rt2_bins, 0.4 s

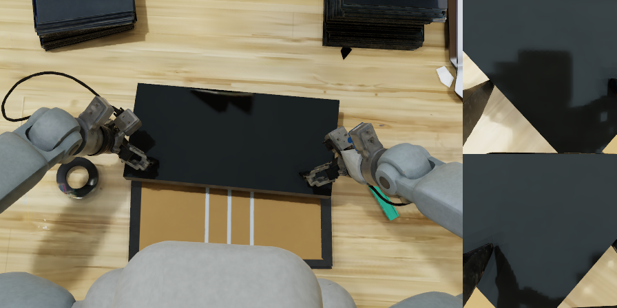R 355 -187 69, 19 43 -88, 60 -76 -24, 101. L 367 207 66, 13 -44 -89, -67 -70 25, 101. Camera 86 -9 1443, 20 1 -98, 6 -100 0

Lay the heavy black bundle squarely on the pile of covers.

0 99 126 126 128 127 132 0 93 128 127 128 128 133 1
